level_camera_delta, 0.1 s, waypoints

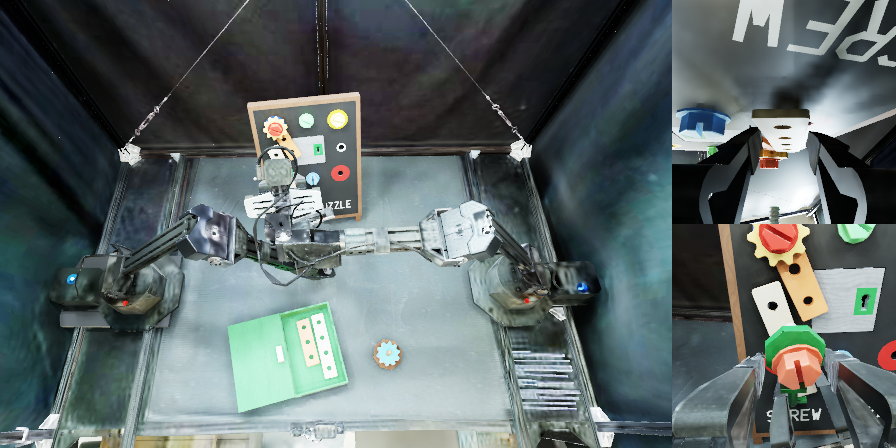R -112 707 463, -12 38 92, 99 0 13, 39. L -108 816 509, -31 -39 87, -94 22 -24, 30. Camera 962, 0 90 44, 100 0 0

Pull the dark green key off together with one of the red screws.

R520484475511489479461 L494481442501501500470
